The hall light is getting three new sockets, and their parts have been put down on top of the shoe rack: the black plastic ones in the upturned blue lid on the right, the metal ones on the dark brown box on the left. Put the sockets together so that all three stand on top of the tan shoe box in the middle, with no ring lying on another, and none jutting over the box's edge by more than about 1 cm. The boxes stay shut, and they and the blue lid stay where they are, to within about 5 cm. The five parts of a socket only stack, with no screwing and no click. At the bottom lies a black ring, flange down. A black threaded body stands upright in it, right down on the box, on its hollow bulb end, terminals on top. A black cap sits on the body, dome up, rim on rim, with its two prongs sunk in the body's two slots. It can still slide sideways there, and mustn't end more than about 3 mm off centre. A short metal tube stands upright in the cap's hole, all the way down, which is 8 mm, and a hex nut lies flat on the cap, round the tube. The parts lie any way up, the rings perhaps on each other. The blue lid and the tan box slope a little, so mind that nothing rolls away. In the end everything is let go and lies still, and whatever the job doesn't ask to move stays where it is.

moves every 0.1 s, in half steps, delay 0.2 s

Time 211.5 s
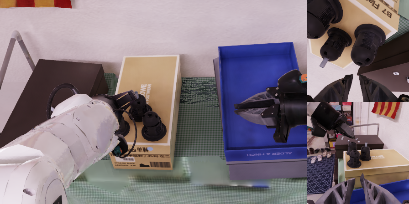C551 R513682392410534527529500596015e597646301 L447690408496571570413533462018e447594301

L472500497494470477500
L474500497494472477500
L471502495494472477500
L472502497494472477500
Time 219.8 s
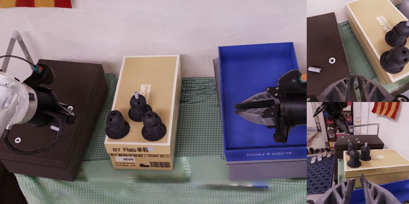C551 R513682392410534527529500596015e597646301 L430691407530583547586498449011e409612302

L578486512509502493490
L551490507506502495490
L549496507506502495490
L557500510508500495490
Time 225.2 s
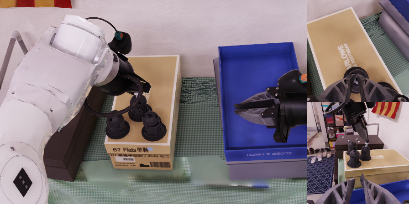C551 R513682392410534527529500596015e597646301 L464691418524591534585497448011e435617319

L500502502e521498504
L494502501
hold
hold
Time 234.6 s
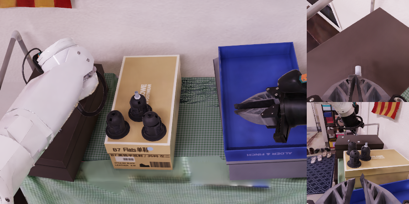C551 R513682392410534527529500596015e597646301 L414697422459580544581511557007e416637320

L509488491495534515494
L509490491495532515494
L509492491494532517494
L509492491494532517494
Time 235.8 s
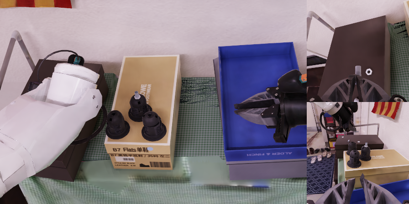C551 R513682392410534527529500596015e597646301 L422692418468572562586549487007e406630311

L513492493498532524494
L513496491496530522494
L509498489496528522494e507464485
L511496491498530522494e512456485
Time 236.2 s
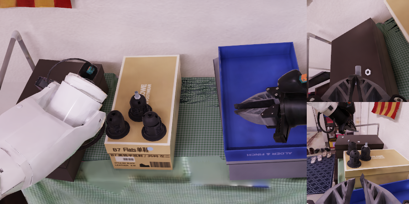C551 R513682392410534527529500596015e597646301 L425690417471567568570563468007e406625308

L513490493498530524494
L513490493498530524494
L513494493496530524494
L513496491496528524494e519462488
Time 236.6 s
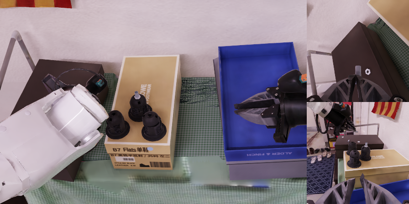C551 R513682392410534527529500596015e597646301 L428688416476563574550573454007e407618305

L513494493498530524494e521460488
L513492493501528526494
L511494491501526528494
L513498491501526530494
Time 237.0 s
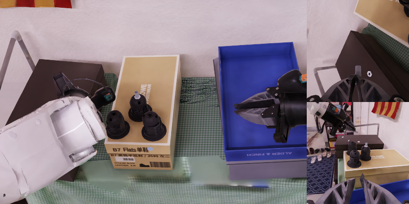C551 R513682392410534527529500596015e597646301 L431687415480559578525580445007e410612303

L513498491501524530494
L513500491501524528494
L513500491503524528494
L511500491503524530494
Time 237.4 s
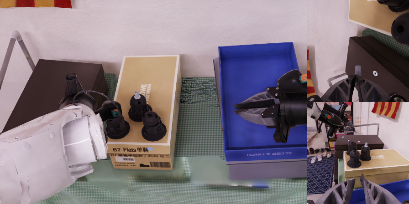C551 R513682392410534527529500596015e597646301 L434686413483554582496583445007e414608302

L513498491501526530494
L513498491501526530494
L511498491503524530494
L513500491503524530494
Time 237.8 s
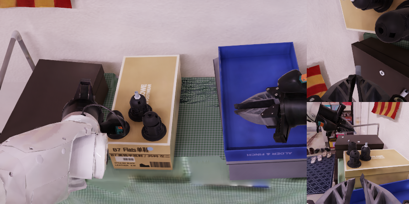C551 R513682392410534527529500596015e597646301 L437685412488549586468581450007e418604301

L513500491501524530494
L513498491503524530494
L511498493505522530494
L511502491503520532494
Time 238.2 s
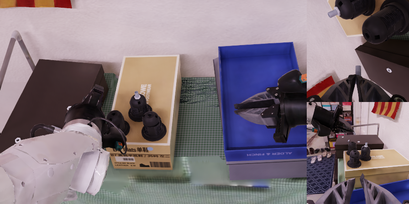C551 R513682392410534527529500596015e597646301 L440684411494544589443572460007e424600301

L511504491505520534494
L511504491507520533494
L511508491505518534494
L511510491505518534494
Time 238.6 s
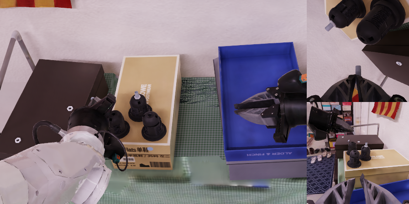C551 R513682392410534527529500596015e597646301 L442683410498538592423558474007e431598301

L513508491505520534494
L511510489505520532494
L511508491507518533494
L509512489507516533494
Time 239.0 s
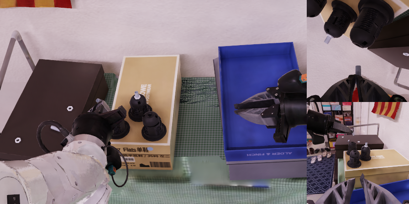C551 R513682392410534527529500596015e597646301 L446683408503533594409539489007e439597304

L513516489505518534494
L505514493502510520494
L503514494504506516494
L505514493506510521494
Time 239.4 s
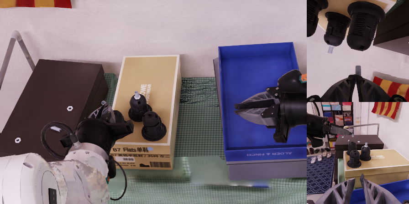C551 R513682392410534527529500596015e597646301 L448684407507529596402520501007e446598306

L507520491504510524494
L505518493504510522494
L507518493504510522494
L502512496501504514494e533512509
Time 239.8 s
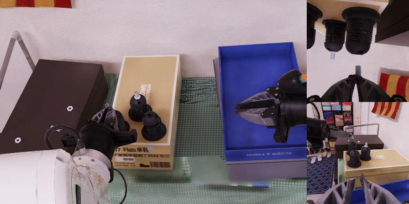C551 R513682392410534527529500596015e597646301 L450686406510524596400505509007e452600308

L500510496e521506504
L500506498
L498506498
L496504498
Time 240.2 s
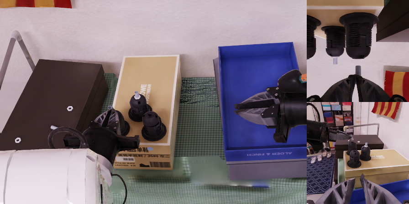C551 R513682392410534527529500596015e597646301 L450687406510524597401499511007e456602310

L496504498
L498504498
hold
hold
hold
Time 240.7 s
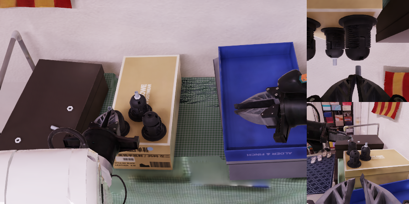C551 R513682392410534527529500596015e597646301 L450687406510524597401499511007e456602310

hold
L500504502
L500508502498500500494
L502508504
L502504504498500500494
L502504502
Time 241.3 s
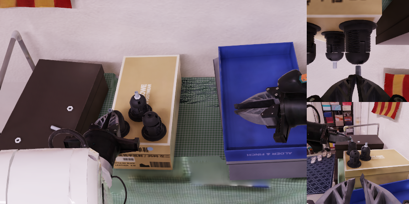C551 R513682392410534527529500596015e597646301 L450689406510525596401499511007e456602310

L500502502
L500502502
L500502500
hold
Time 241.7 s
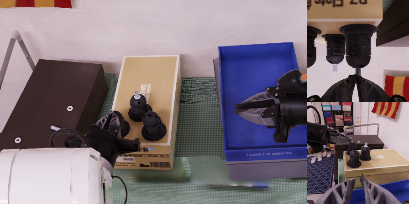C551 R513682392410534527529500596015e597646301 L450690406510527596401499511007e457603311

L500502500e512504503
Le514504503
L502502498
L502502498496502500494
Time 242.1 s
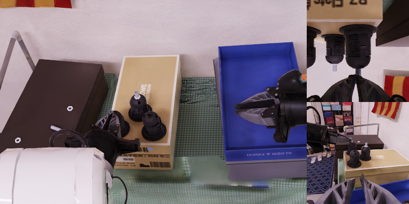C551 R513682392410534527529500596015e597646301 L450690406510526596401499510007e457603311

L500504500494502501494
L500502500490500501494
L500502500488500501494e523492488
L502502500486500501494e527492487
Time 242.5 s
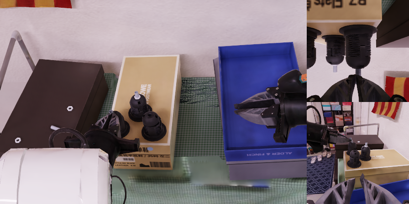C551 R513682392410534527529500596015e597646301 L450690406510530595401499511007e459602310

L502504500486500501494
L502504500486500501494
L502504500486500501494
L502504502484500504494
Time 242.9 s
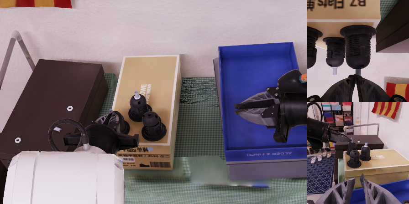C551 R513682392410534527529500596015e597646301 L450690406510538592401499511007e463600307

L502504502484500504494
L502504500482500502494
L500504500482500502494
L500504502482500502494
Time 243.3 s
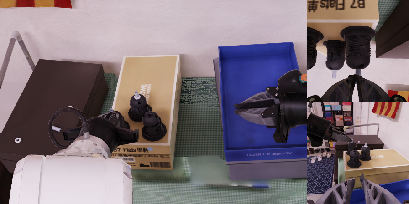C551 R513682392410534527529500596015e597646301 L450691407509549587401499511007e465599305

L502504502480500502494
L502504502482500504494
L500502502486502503494e487494495
L500502502492502501494e484494498
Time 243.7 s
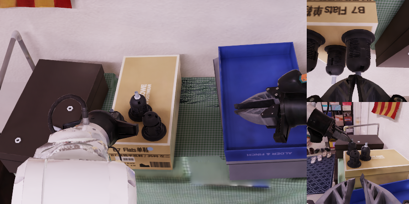C551 R513682392410534527529500596015e597646301 L450692407508560579401499511007e465598303

hold
hold
hold
hold
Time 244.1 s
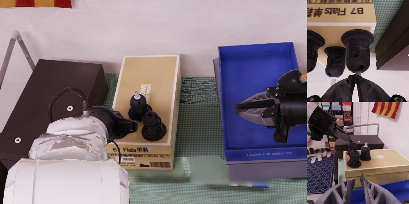C551 R513682392410534527529500596015e597646301 L450692407509563577401499512007e464597303

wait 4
L502502498500500500514
L502502500500500500511
L500500500500500500507
L498496502
L498496502
L498496502
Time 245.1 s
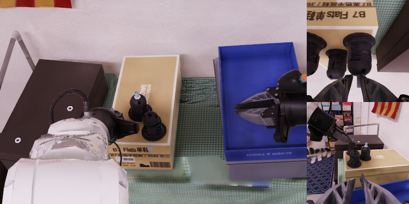C551 R513682392410534527529500596015e597646301 L451693407509563577401500512016e464597302

L497488494
L497480486
L496470478502496498500
L495464474504494496500
L494472481507488487500
L493482491510482479500e468484485
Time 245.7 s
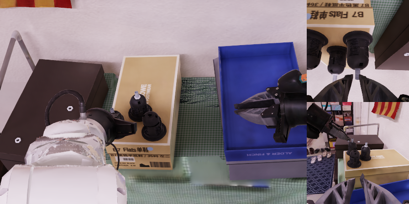C551 R513682392410534527529500596015e597646301 L449688403508562578400501509016e463594299

L492494497511478475500e459490496
L492498499511476473500
L492504499511476473500
L492502499511476473500
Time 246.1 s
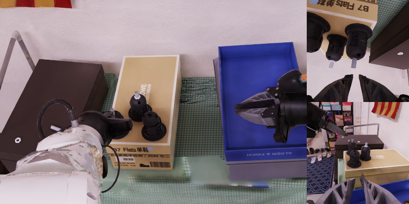C551 R513682392410534527529500596015e597646301 L447685402505554584402517494016e458592297

L492506499509476471500
L492506499511476471500
L492506499511476473500
L494508499509478473500
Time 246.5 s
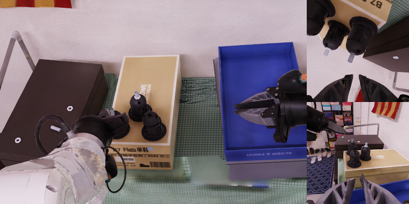C551 R513682392410534527529500596015e597646301 L444684403499545589410538479016e450592298

L494506501511478473500
L492506499511476471500
L492510499511478471500
L492508501511478473500
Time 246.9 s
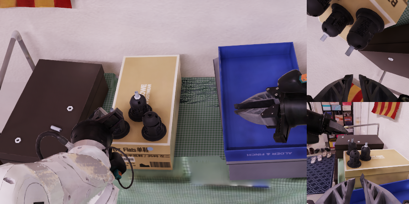C551 R513682392410534527529500596015e597646301 L442685403490538592424556468016e441595301

L492508499509476471500
L494506501511476471500
L490504503513476471500
L490506501511476471500e478524518
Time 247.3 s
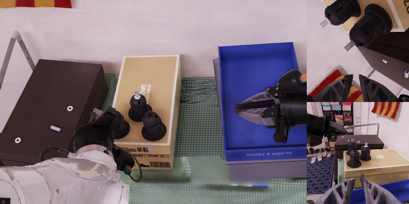C551 R513682392410534527529500596015e597646301 L440685403481533593443573463016e433599304

L490506501511476471500e492520517
L496502502511478475500
L492504503511476475500
L490506503511476473500
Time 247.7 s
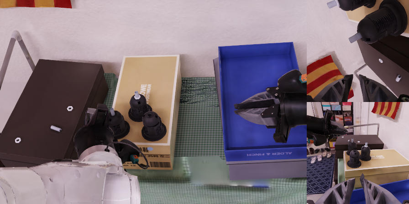C551 R513682392410534527529500596015e597646301 L437685403471529591466586461016e427604307

L490508501511476471500e508514515
L488506501511476473500e526502513
L492496505514478478500
L494500505513478474500
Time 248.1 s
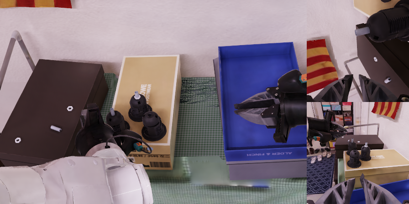C551 R513682392410534527529500596015e597646301 L434686403460529587492593465016e424609310

L492504503511476473500e515506512
L490504503511476473500e521500510
L494496505514478476500
L492500503513476474500
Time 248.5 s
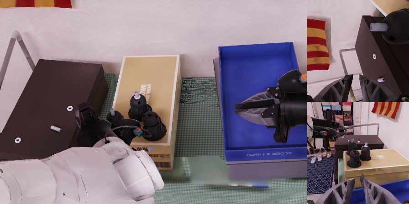C551 R513682392410534527529500596015e597646301 L432687404450530581516595474016e426611313

L492502503513476474500
L490502503513476474500
L488502503511476473500
L488502503511476473500e512498503
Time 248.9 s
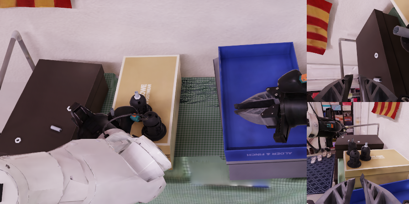C551 R513682392410534527529500596015e597646301 L430687404442533575537592489016e428613314

L488500503513476473500e516494502
L492496505514476476500
L490494505513476474500
L492500503513476474500
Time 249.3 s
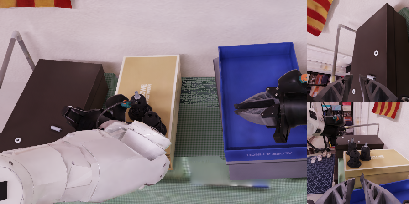C551 R513682392410534527529500596015e597646301 L427688404436539566556583505016e428613315

L488502501513476474500e510496501
L488502503511476473500e514492499
L490492505513476474500
L490492505513476474500
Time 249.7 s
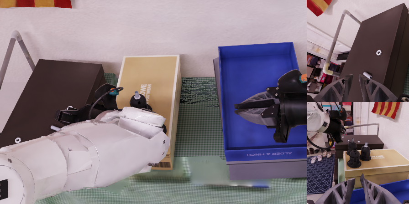C551 R513682392410534527529500596015e597646301 L425689404433547558569569523016e428614316

L490498503513476474500
L486502501513474474500e496502500
L488504501511474473500e494502499
L488500503511476475500
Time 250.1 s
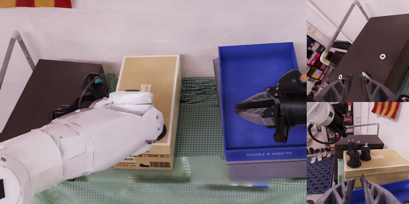C551 R513682392410534527529500596015e597646301 L423689404433555551574552542016e428614316

L490500503513476473500
L488504501513474473500
L488508503513474473500
L490514503511474475500
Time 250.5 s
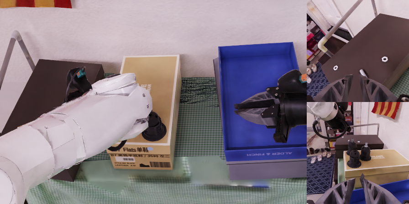C551 R513682392410534527529500596015e597646301 L421689405436563545574532559016e425616316

L492520501511476475500e468536505
L494522501511476473500e462542504
L494530499511474469500
L494526501511474473500
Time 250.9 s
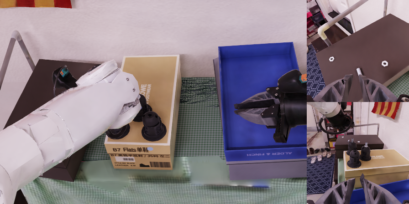C551 R513682392410534527529500596015e597646301 L420692406442571540566513574016e421620316

L496516502507486485500
L498512502505490487500e478530502
L498514502506486483500e474536501
L494522499506482479500
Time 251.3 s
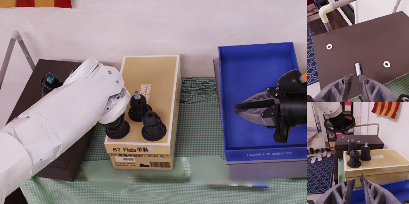C551 R513682392410534527529500596015e597646301 L420695406447576538557499582016e416625316

L496514496503488490500
L498510500505490489500
L500512502507486485500e482528498
L496510500505490489500e484526500
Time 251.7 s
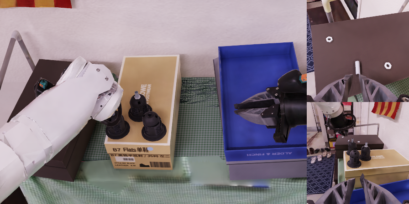C551 R513682392410534527529500596015e597646301 L420698406452580536549490587016e413630316

L498510496
L500504498
hold
hold
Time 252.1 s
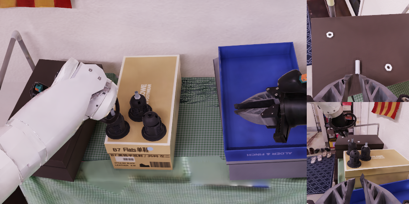C551 R513682392410534527529500596015e597646301 L419699406454581536544486589016e411632316

L496510502
L493520507
L485530508
L483534510
L483530508e497532506
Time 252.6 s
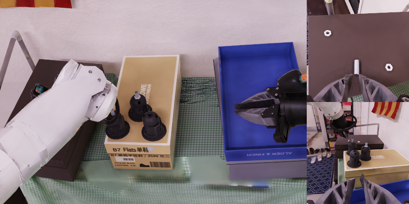C551 R513682392410534527529500596015e597646301 L418702408454581536544485588016e411634316

L484524506e497532506
L490522501
L492514501
L496506502
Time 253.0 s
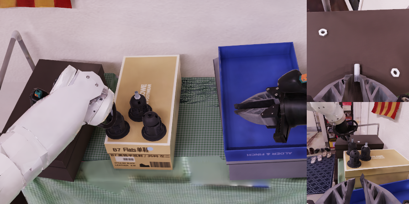C551 R513682392410534527529500596015e597646301 L415707409454581536544486589016e411638317

L496506500
L498506498498500500484
L498506498498500502484
L500504498498500502494
